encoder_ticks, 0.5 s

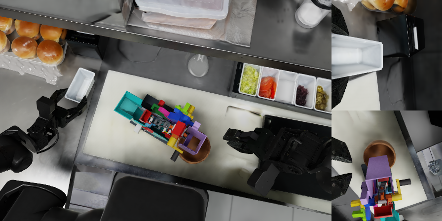R joints -38 -89 46 -133 7 -24 51, 305 -171 282, 10 51 -85, 38 77 51, 21. L joints 28 77 -29 -101 63 -25 16, 392 412 74, 85 -11 -51, -14 -99 -2, 73. Camera 153 -9 1110, 23 6 -97, 23 -97 0
1620,1033,2576,533,2123,1775,2626,21,2370,2921,1722,897,2767,1762,2230,73

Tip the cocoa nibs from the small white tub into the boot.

1620,1033,2576,533,2123,1775,2626,22,2363,2911,1721,904,2763,1765,2226,58
